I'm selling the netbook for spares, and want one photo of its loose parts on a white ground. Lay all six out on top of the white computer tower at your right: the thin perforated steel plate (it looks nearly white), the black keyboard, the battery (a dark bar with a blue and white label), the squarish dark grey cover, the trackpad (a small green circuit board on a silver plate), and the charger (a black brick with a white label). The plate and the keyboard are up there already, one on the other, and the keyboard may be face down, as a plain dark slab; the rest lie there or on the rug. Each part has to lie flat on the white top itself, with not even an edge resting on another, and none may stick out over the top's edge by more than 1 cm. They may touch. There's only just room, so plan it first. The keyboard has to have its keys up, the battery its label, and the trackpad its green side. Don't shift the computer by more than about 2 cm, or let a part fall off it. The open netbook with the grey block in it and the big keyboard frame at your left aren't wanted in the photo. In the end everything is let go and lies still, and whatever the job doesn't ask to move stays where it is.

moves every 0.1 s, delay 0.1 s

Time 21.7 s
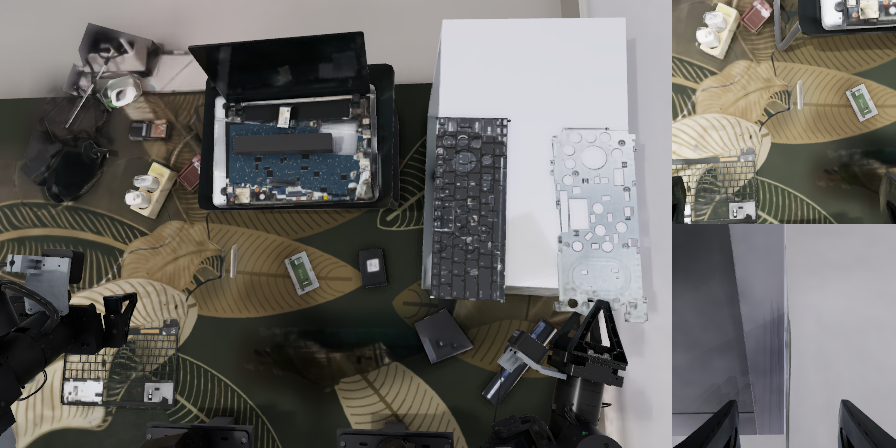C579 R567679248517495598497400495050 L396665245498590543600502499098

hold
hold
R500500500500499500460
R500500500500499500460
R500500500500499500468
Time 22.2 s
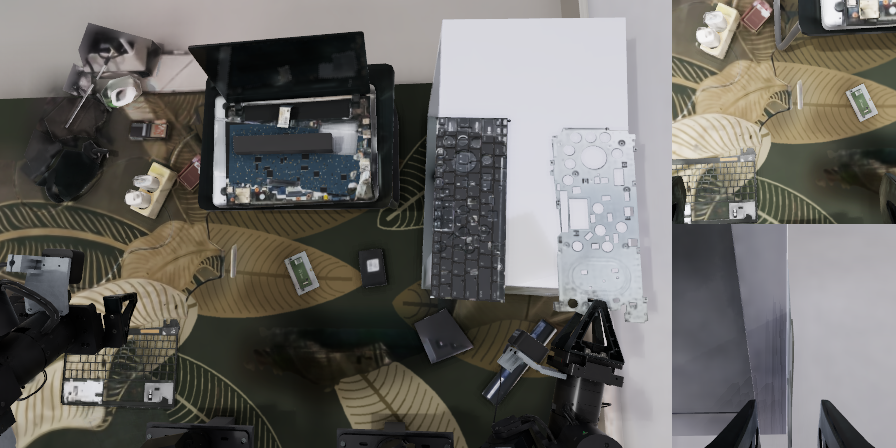C579 R567680248517495598498400495011 L396665245498590543600502499098

R499499500500499500489
hold
hold
hold
R499494497502500500499
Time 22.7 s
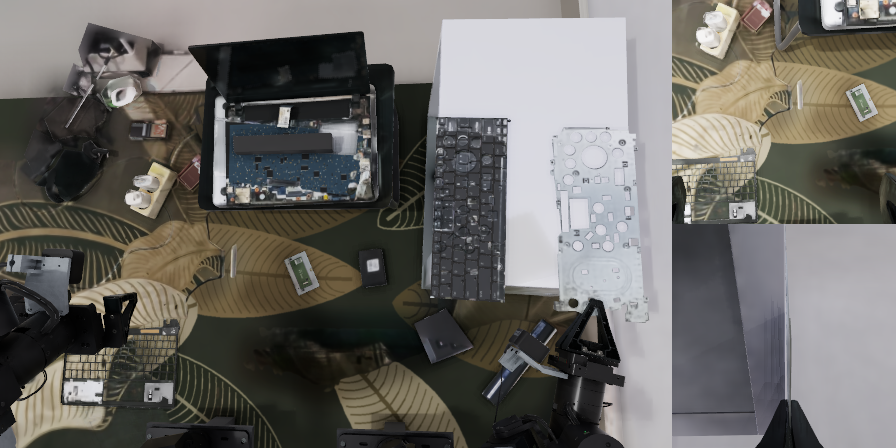C579 R567679248517495598498400495001 L396665245498590543600502499098

R499488495503500500499
R495481496505501499499
R491475498506502498499
R489480501504503498499
R489489504502503499499
R492500505500503501499
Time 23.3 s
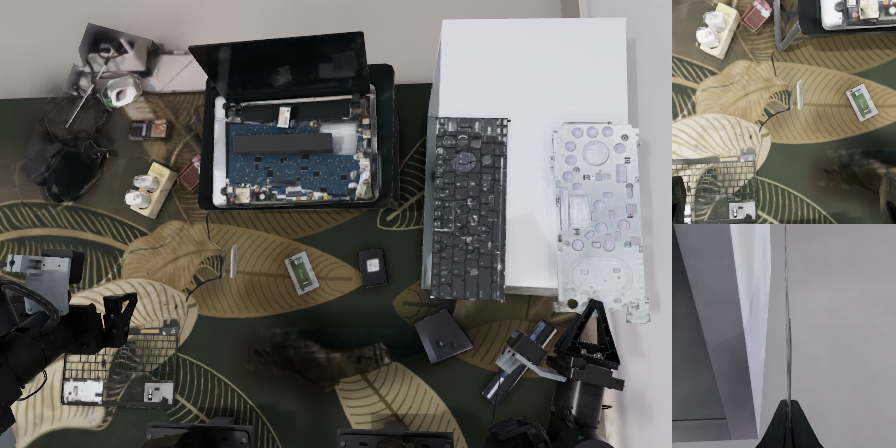C579 R564674249516491598496400492001 L396665245498590543600502499098

R497508503499504502499
R500508500499504501499
R500506500499504499499
R500506500499503498499
R500507501499502498499
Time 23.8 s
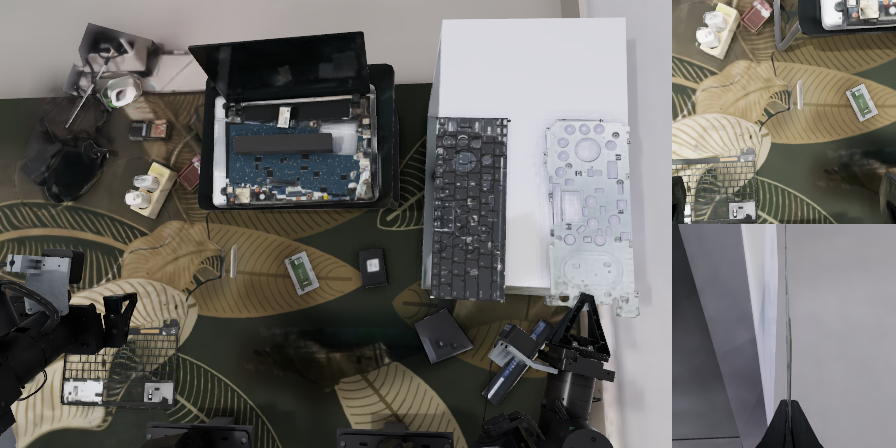C579 R563677250518494598499400494001 L396665245498590543600502499098

R500508501
R500506500
R500504500
R500500499500502497499
R500500499500502498499
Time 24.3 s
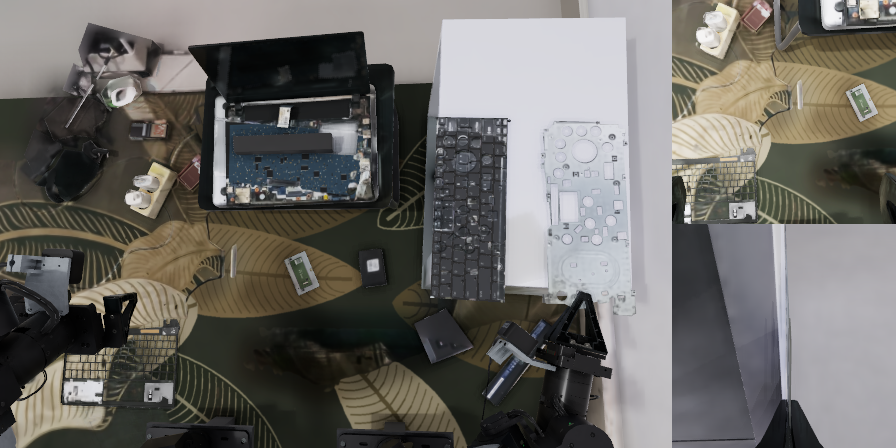C579 R563679250518496598500400496001 L396665245498590543600502499098

R500500499501502498499
R499500500501503498499
R500500499501503498499
hold
R501498499
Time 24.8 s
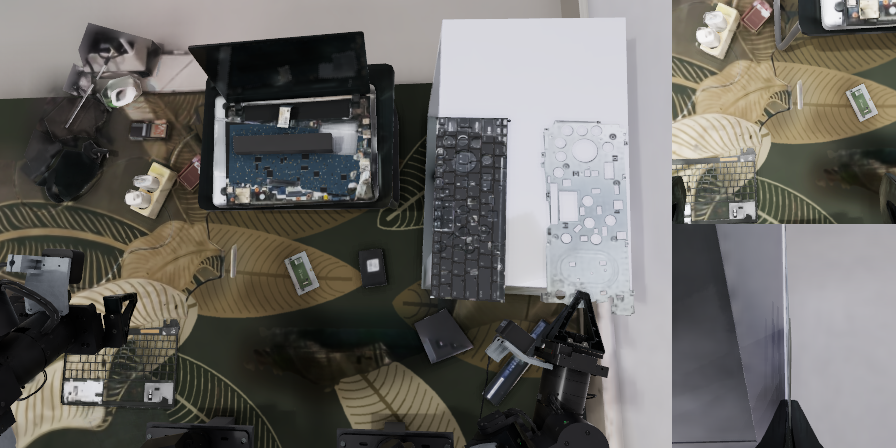C579 R563679251519495598498400495001 L396665245498590543600502499098

R501498499
hold
R499498499
R498498500
R498498500
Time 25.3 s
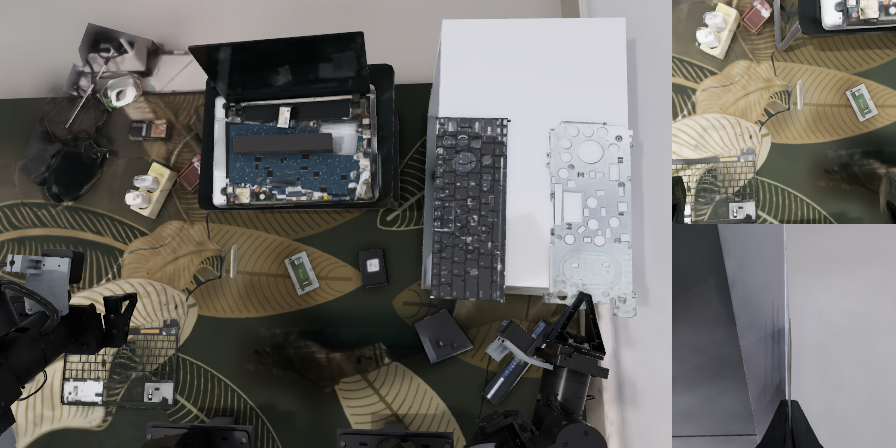C579 R564679250521495598498400495001 L396665245498590543600502499098

R499498500
hold
hold
hold
hold
R499499501500498500499
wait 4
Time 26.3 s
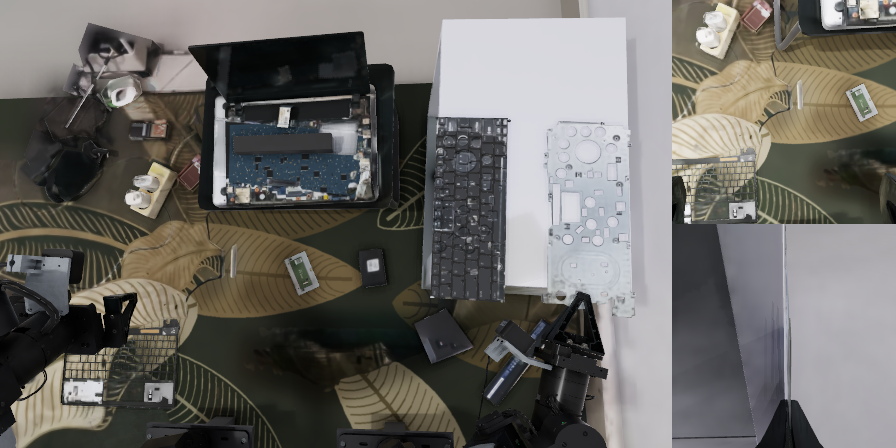C579 R563679250520495598498400495001 L396665245498590543600502499098

hold
hold
hold
hold
hold
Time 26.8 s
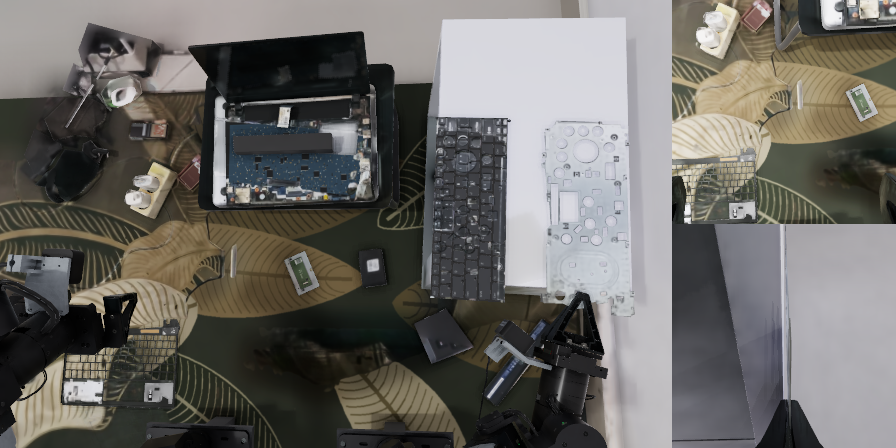C579 R563679251520495598498400495001 L396665245498590543600502499098

hold
hold
hold
hold
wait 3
R500500499500500500540
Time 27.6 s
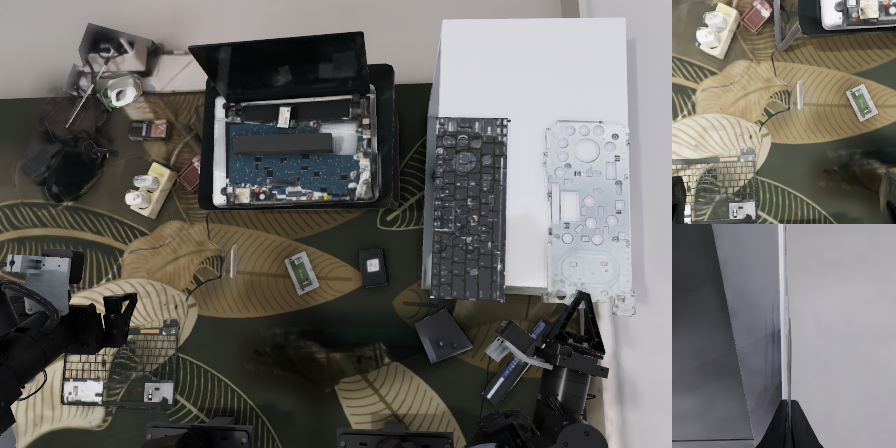C579 R563679251520495598498400495001 L396665245498590543600502499098

R500500500500500500540
R500501500500500500540
R499502500500500500516
R499502499500500500508
hold
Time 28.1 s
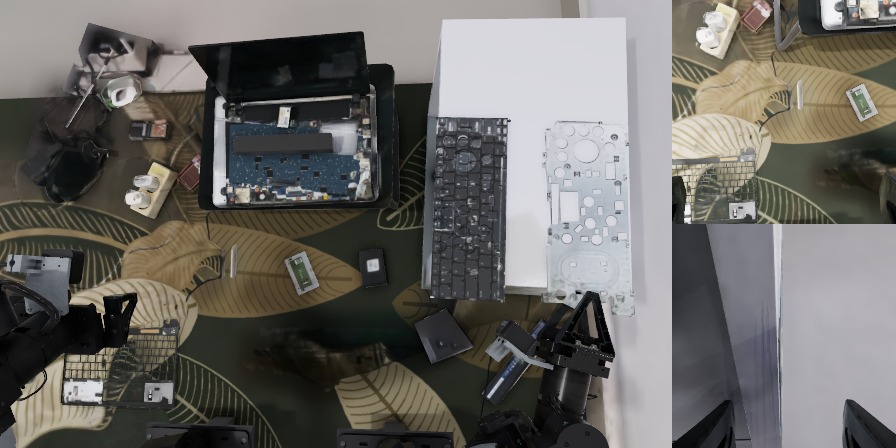C579 R563678251520494598497400495055 L396665245498590543600502499098

hold
R499502500
R499502500
R499503500
R499503499
R500503499
R499503500
R499502500
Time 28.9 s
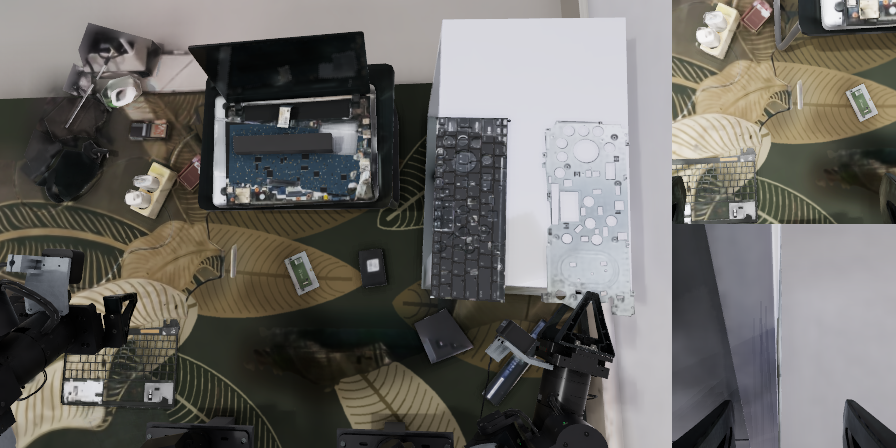C579 R563678251519494598497400495055 L396665245498590543600502499098

hold
hold
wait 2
R497501489
R495501477
R494499470499502504500
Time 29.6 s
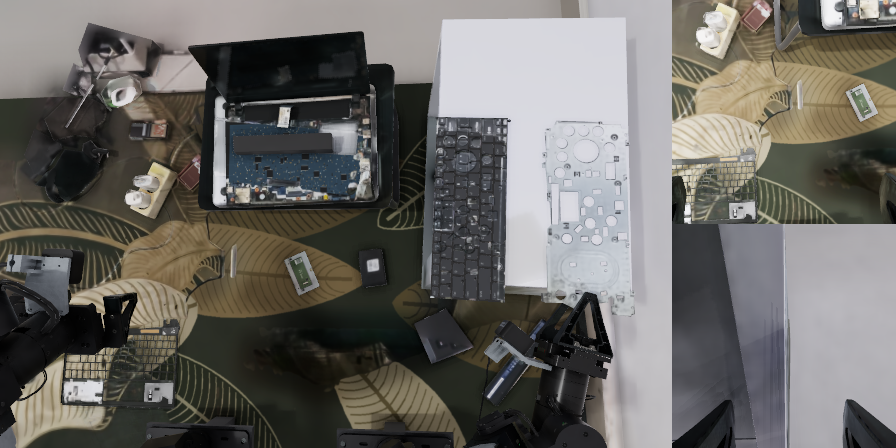C579 R563680247521495598498400495055 L396665245498590543600502499098

R494495470498503507500
R496497480496505514500
R500504487495507522500
R503510492494510528500
R508507493493513529500
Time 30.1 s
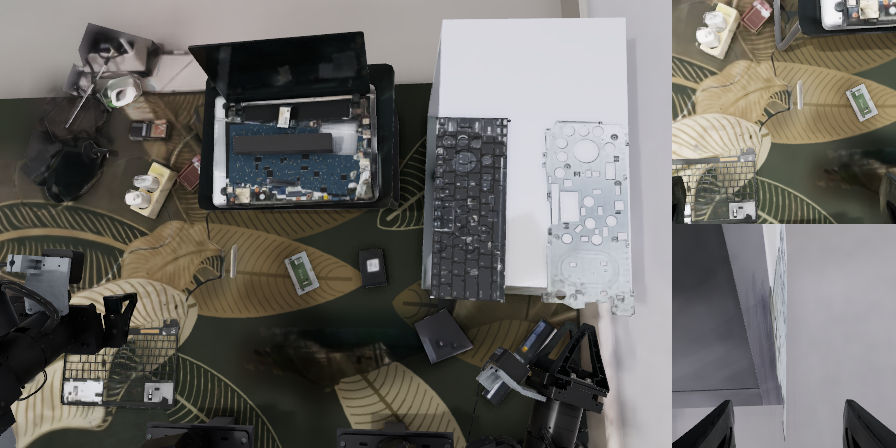C579 R561679240526501596510401498055 L396665245498590543600502499098

R510503493493515529500
R509503493493515529500
R506505493493515529500
R504507493492515530500
R503506492492515529487
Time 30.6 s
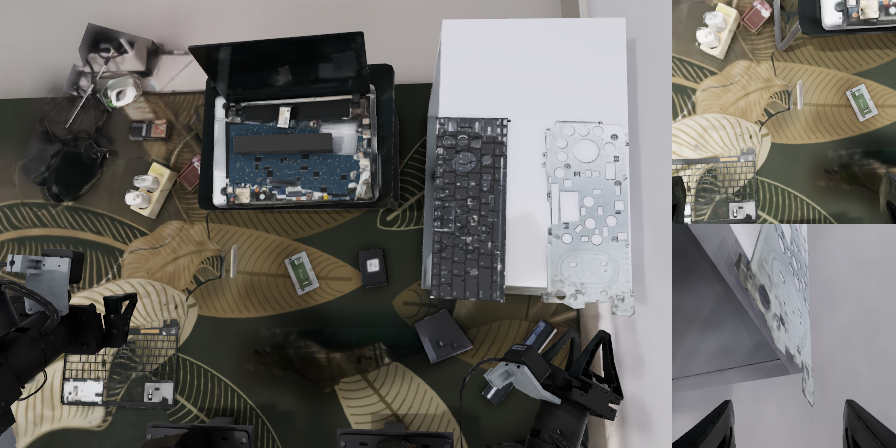C579 R564679237539518590540408501055 L396665245498590543600502499098

R502505492492515528487
R501506492492515528482
R500507492491514529488
R499508493491514529483
R498509492491514529489
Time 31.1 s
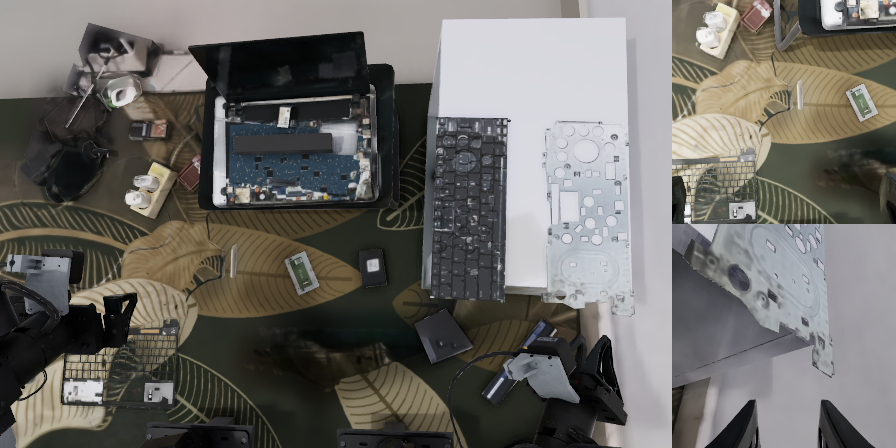C579 R566679236545538581565424499026 L396665245498590543600502499098

R496509493490514528483
R496509493490515528489
R495507494490515527490
R494507494490515527495
R494507495490515527494
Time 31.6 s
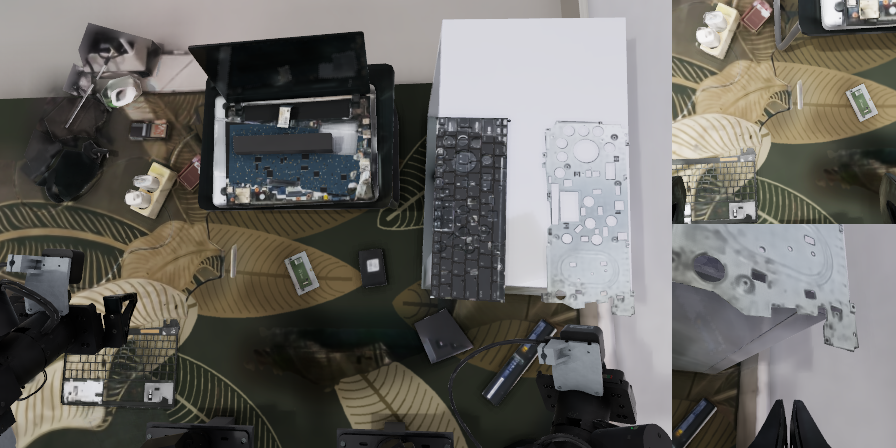C579 R567681235540561568586450493000 L396665245498590543600502499098

R493506496489515527500
R492506497489515526500
R492504498489515526500
R491504498488516525500
R491503499487517525500
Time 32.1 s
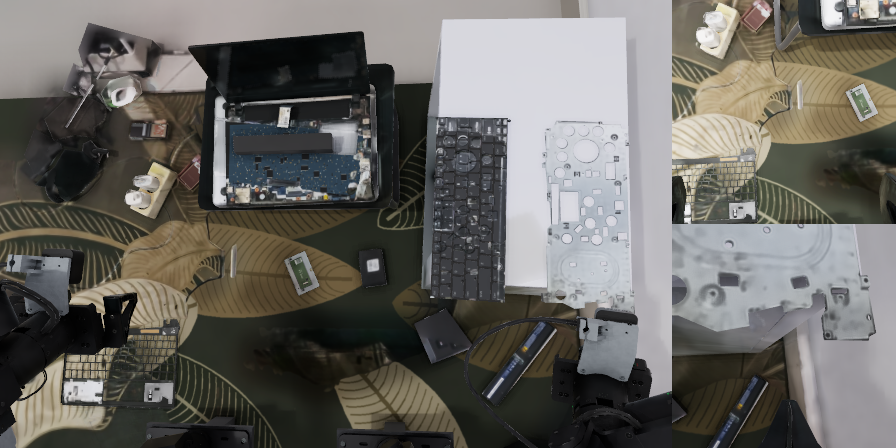C579 R568682237530578555595476482000 L396665245498590543600502499098

R489503500487517524500
R489503500486518523500
R489502496489514517500
R489501493492509511500
R489500491495505507500
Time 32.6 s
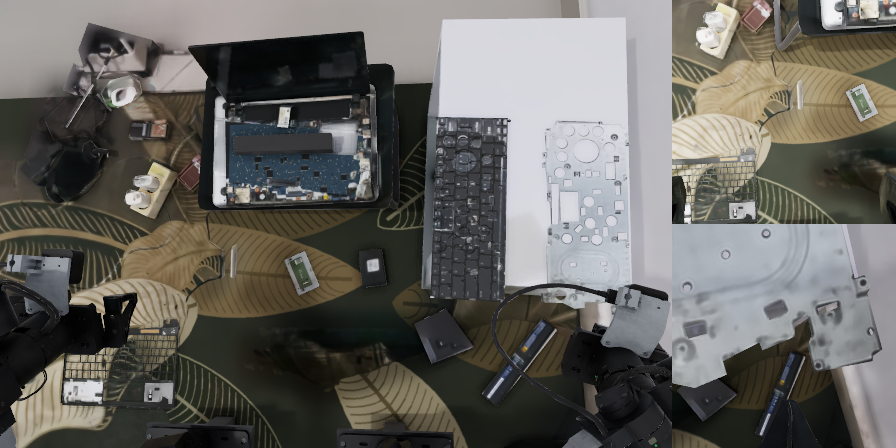C579 R568684239521588542595492470000 L396665245498590543600502499098

R491498494497503504500
R494496497498502502500
R496495498
R496496499
R497498499
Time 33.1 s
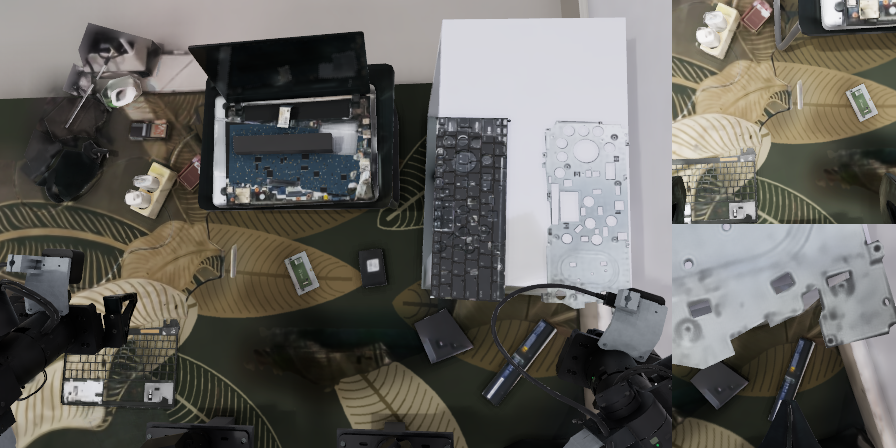C579 R566683237519590540594494467000 L396665245498590543600502499098

R498500499
hold
hold
hold
hold
